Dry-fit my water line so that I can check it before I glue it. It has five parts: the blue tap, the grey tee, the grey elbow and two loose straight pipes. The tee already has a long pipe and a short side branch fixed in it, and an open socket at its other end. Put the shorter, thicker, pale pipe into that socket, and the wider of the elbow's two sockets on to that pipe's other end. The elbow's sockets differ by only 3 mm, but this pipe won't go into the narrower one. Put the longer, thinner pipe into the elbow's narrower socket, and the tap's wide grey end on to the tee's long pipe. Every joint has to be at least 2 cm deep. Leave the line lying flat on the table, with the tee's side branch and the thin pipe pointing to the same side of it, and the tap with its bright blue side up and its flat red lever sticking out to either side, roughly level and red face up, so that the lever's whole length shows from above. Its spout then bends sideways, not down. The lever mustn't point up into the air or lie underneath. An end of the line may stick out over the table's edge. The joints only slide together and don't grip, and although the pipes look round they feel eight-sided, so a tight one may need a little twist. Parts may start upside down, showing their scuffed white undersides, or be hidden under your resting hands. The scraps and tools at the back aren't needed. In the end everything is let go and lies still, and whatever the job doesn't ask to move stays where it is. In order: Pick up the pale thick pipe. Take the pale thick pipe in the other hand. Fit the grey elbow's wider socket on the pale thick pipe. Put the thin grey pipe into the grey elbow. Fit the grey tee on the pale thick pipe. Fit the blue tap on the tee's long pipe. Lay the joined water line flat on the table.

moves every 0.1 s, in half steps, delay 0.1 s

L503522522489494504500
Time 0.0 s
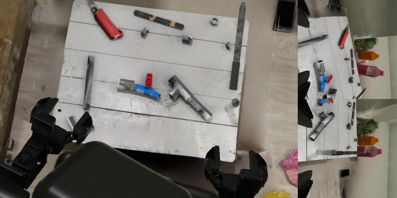C581 R557778266510558581599502486083e542690145 L449781295533560573591500458083e399692188

L503542542477488509500
L509526551483488506500e506544556
L512526555483488506468e504544569
L509542553477488509468
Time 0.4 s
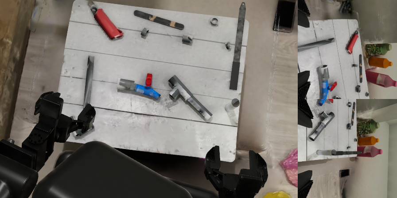C581 R557778266510558581599502486083e542690145 L448790302523574564594500467079e402699196

L510528549483490506472
L510528549482488504479
L505542552477486507490e532542593
L505530554483488506495e521532590
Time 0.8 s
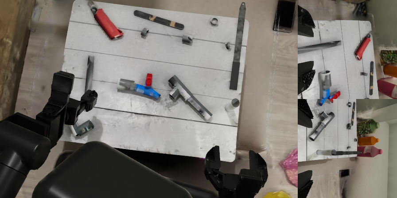C581 R557778266510558581599502486083e542690145 L450799310513584552597500476047e409707210

L505530554482490504500
L506546548476488503500
L507540554478486505500
L507534552484488503500e528508592
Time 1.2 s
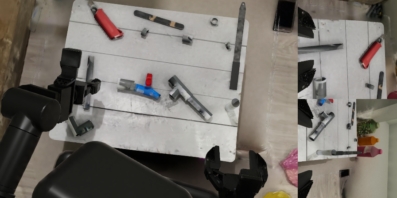C581 R557778266510558581599502486083e542690145 L450807319506592540599501483045e415712228

L509534541486492501500e513500583
L499530533488494502500
L502522528490494502500
L505518522492496500500
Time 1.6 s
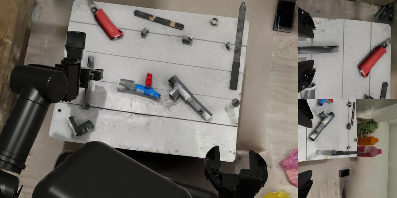C581 R557778266510558581599502486083e542690145 L451814325504595531599500489045e420713242

L503512516e498492537
L501510512496498501500e491492533
L498512509495498503500
L501508514
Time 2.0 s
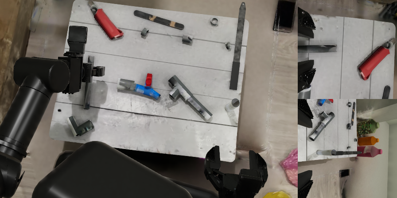C581 R557778266510558581599502486082e542690145 L451817328502596528600500490045e421711248

L503508514498498500500
L504510509496498499500
L504508509e496490529
L502502508e492492520
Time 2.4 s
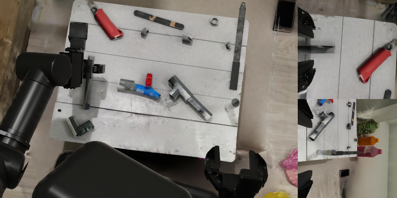C581 R557778266510558581599502486082e542690145 L452819329503597526600499492045e422711252

L495502503
hold
hold
hold
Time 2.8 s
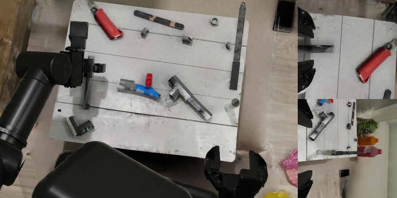C581 R557778266510558581599502486082e542690145 L452819330503597526600500492045e422710255

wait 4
L501518506
L502534508
L505530505
L505522505
L505520505
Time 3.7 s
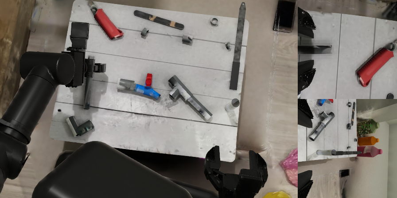C581 R557778266510558581599502486082e542690145 L451825331502597526600500492045e424709258

L503518504
L504512501e502492520
L505510503e500490520
L499512504
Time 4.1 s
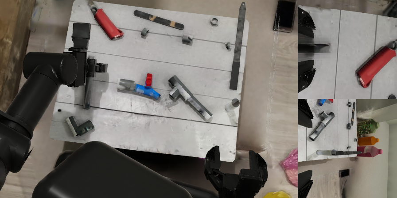C581 R557778266510558581599502486082e542690145 L452828332503597526600500492045e426707262

L501512504
L503512504
L505510503
L504506501500500500460
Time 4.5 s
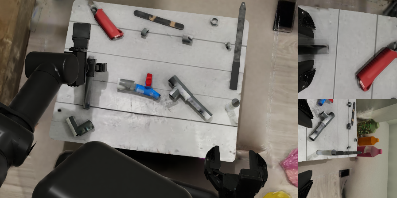C581 R557778266510558581599502486082e542690145 L451830333502597526600500492045e428706265

L504502499500500500460
L504500499500500500465
L504500499500500500484
L504500499500500500484
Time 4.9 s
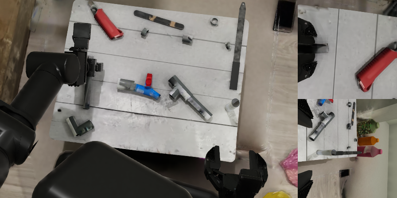C581 R557778266510558581599502486082e542690145 L452831333502597526600500492018e429706265

L504500499500500500484
hold
hold
hold
hold
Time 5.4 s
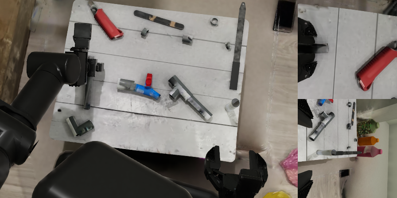C581 R557778266510558581599502486082e542690145 L452831333502597526600500492018e428706265

R480500490495498503469 L505480495
R457500478489496508469 L512462491499500496490
R424504471484494513461e530482486 L538438478502502489490
R406510469479492515473e539486490 L554420464505502487490
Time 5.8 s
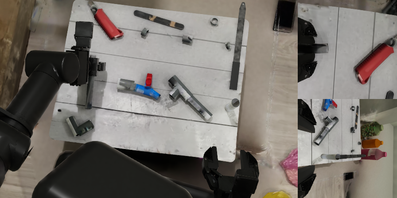C581 R549779262506564576599506487052e542689144 L456823332504596527600498491018e424708258

R407524485481488514488 L579422449506504480490
R420532507484492513500 L584430441506504478490e465514430
R452532516491496508500 L593438436505504476490e474508436
R471526516495498505500e520526526 L599446434505506476490
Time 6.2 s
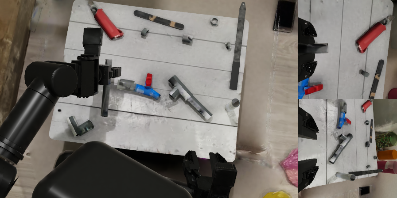C581 R535785261496573569599513492041e546690145 L471809323517594531598485489018e418712245

R488516509e530514518 L604456431505504476490
R495504505 L610458432505504474490
L612466429505506474490e500502459
L612470431505506474490e501500467
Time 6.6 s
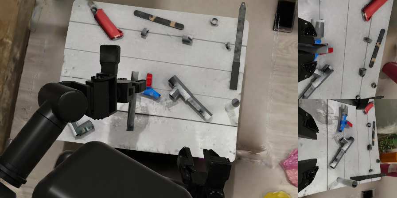C581 R532787263495574567599514492041e549693149 L496798310536586535593467485018e418713233

Re519500502 L614476429505506474490
Re523500503 L616478429505506474490
L616478429505506474490
L614480431503506475490e521502485
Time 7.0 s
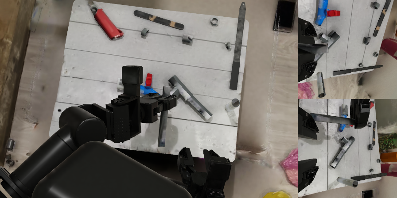C581 R532787262495574567599514492041e551693149 L519793297553576537585451480018e421714227

L586488443502504481490e511502502
L563490458503504485490
L534496478502504491490
L519498486
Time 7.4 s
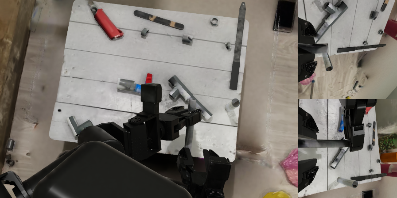C581 R532787262495574567599514492041e552693149 L533791288562569537578442477018e424714226

Re513500501 L507498494e493500516
Re513500501 L504498499e491500516
hold
hold
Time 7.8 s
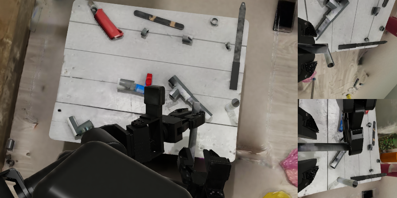C581 R532787262495574567599514492041e553693150 L534790288562569537578442477018e424714227

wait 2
R497512513
R495520524498498500500
R493516524
R496514519
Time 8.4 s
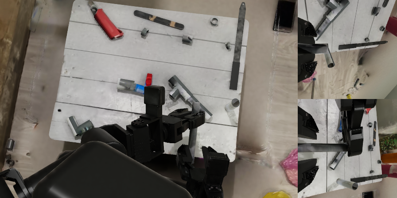C581 R532790266494574567599514493041e552696153 L534790288562569536578442476018e424714227

R497516513
R499516513e510510516
R498508509e515506511
R499506506
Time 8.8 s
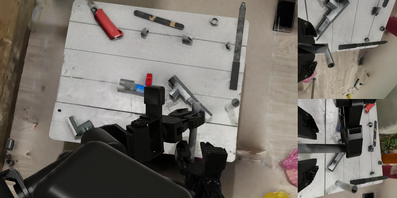C581 R531792268494574566599515493041e553698156 L534790288562569536578442476018e424714227

R497510507
R500512510
R498510511
R498506509
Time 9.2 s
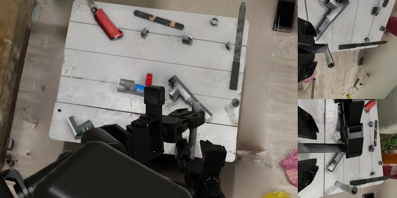C581 R531794270494575566599514493041e553700158 L534790288562569536578442476018e424714227

R496502503500498502460
R498500500500498502460e509500502
R502500500500500500470
R502500500500500500480
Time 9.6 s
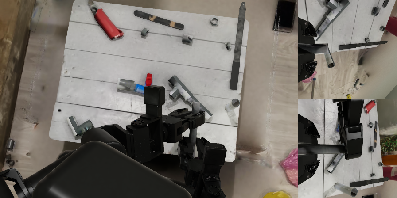C581 R531795270493574566599515493020e554700158 L534790288562569536578442477018e424714227

R502502500500500500480
R502502500500500500480
hold
hold
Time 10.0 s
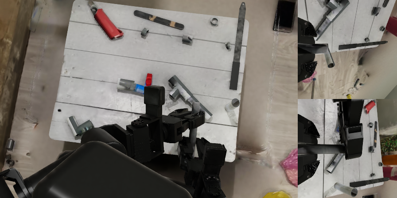C581 R530795270493574567599516493020e554700158 L534790288562569536578442477018e424714227

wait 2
L500500500500500500518
L500500500500500500518
L500500500500500500515
L500500500500500500507
hold
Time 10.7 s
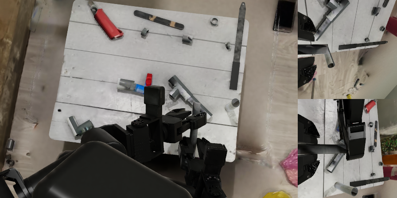C581 R531795270493574566599515493020e554700158 L534790288562569536578442477034e423714227

hold
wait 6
L487490495
L473480487498502502500
L430484478494512509500
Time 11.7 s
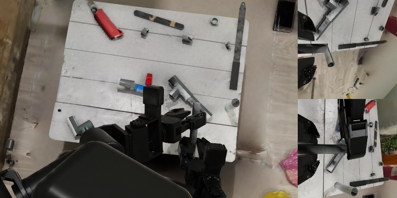C581 R531795270493574566599515493020e554700158 L533789287562569536578442476034e421713228

L399486474491522516500e404480530
L373510488491530526500e406474557
L372524494491538533500
L371534507493540536520
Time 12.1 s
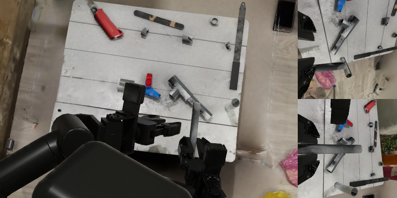C581 R531795270493574566599515493020e554700159 L508791280555582516581454463034e404709236

Re511500504 L375536510495540536520
Re513500503 L375548510497540535515
L377554508500542537507
L379560507502542538500
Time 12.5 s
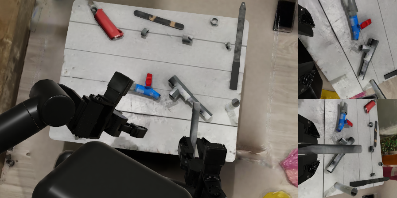C581 R531795270493574566599515493020e556700159 L483800281534594500575473440054e398704250

L383562506504542538500
L384568504507540535500
L390568503509538533500
L416554497507528525500
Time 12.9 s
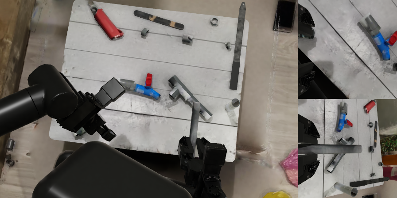C581 R531795270493574566599515493020e556700159 L459814282509600498559493420054e398701259

L444536497504518518500
L469520500502510510500
L484510501503506504500
L496504501
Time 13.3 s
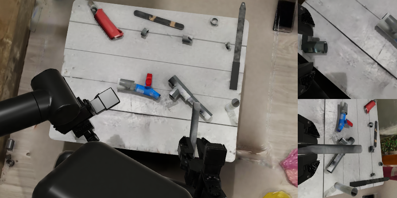C581 R531795270493574566599515493020e556700159 L451819282501600500552500415054e399700261

hold
hold
hold
L500520502498500500500
L498536502
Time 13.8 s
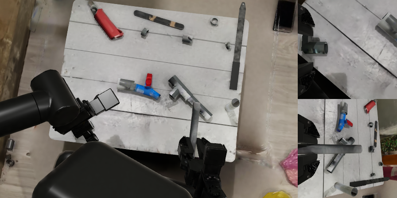C581 R531795270493574566599515493020e556700159 L451820282501600500552499415054e400701261

L496530503
L498524500498500500500
L500522502
L500520502
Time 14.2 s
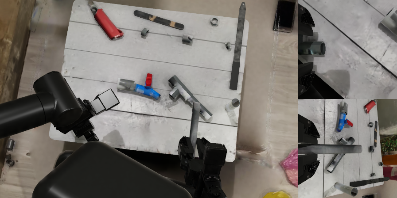C581 R531795270493574566599515493020e556700159 L451826282501600498552498415054e403702261

L500514500
L500512500
L500512502
L502514502
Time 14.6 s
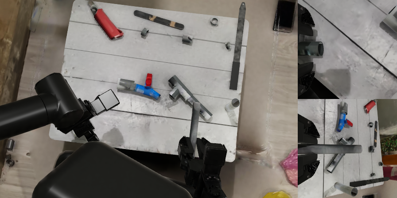C581 R531795270493574566599515493020e556700159 L450829282501600498552498415054e405703261

L502514500
L502510500
L500506500500500500460
L500502502500500500460
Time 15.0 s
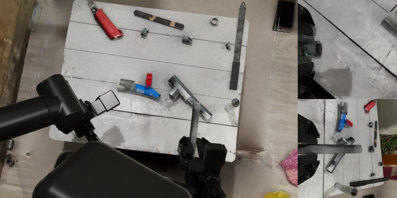C581 R531795270493574566599515493020e556700159 L451831282501600498552498415047e406703261

L500500502500500500460
L502500500500500500471
L500500500500500500471
L500500500500500500471
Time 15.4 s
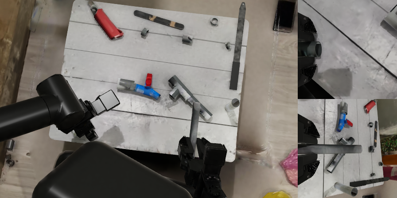C581 R531795270493574566599515493020e554701160 L451831282501600498552498415030e406703262

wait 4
R482500514499504506490 L505484505500498500490
R463500528499510513490 L508466511498494500490
R430498554496518521490 L526440535496484499490
R409498570496522528490 L539422557496474499490
R398494581498522531490e444536565 L560416581497464496490
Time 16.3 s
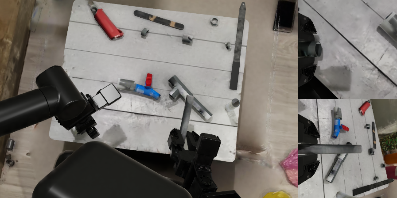C581 R518795280490575566594529481020e546705166 L454820287500600495561496421030e408702264

R403498576498522531490e455530567 L571422585493458495490
R412500568499520527490 L574430591491456496490
R417500562499520525490 L575432593493454495490
R445502540499514516490e480512541 L579436592492452493490
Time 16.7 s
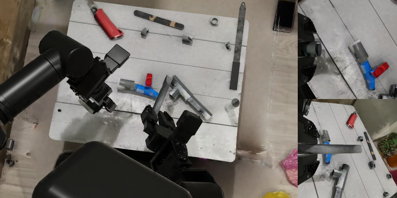C581 R500794294485573567582547467020e536710177 L468806304503600491582492443030e419701271

R468502525500508510490e511510530 L580442587490452492490
R489504508 L582444589492450491490
R491498504 L586446590492448489490e566448562
L588452588491444488490e562438561
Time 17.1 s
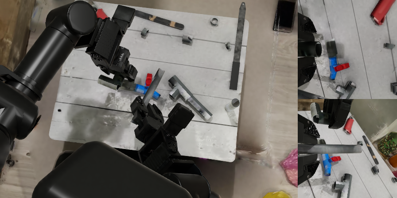C581 R496795297485572568578551464020e536712182 L485795321514598487596483477030e435695280

Re537504513 L579456592492442491490
Re546506515 L582464577494440489490
L582466571495440487490
R492498500 L571480548495440485490e520508488
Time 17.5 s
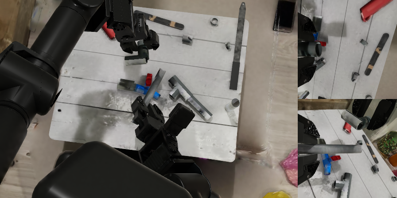C581 R496795297485572568578551464020e540712183 L499789337524597491596477514030e444687287

L561486536495440487490e504544460
Re534502515 L549502510495440485490e490576424
Re541502518 L542508493497442484490
L525516474499444486490
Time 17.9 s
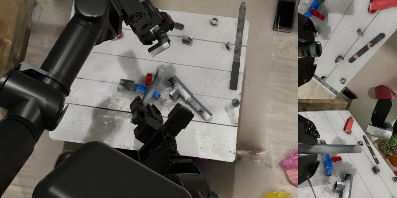C581 R496795297485572568578551463020e543713185 L510786345535594502578469554030e446695278

R494498501 L514520460499450488490
L508518460498466492490
Re521500512 L506512468499480496490
Re526500515 L503504485502490498490
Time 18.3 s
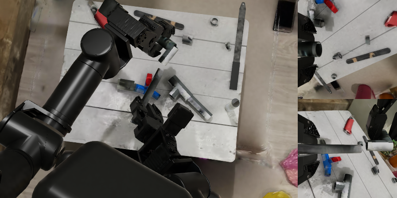C581 R496794297484572568578551463020e546713186 L513789340539591515554464576030e442707262

L504502489502496498490e479504496
R496498501 L503502495e481500506
R498500498
hold
